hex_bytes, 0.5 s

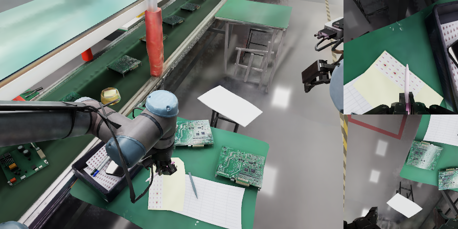R 367 335 432, 7 88 46, -99 1 12, 88. L -38 657 413, -5 100 4, -64 -6 77, 8. Camera 756, 0 70 72, 100 0 0

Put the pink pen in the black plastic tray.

800800800800800800000997D838A67698285ECFFF
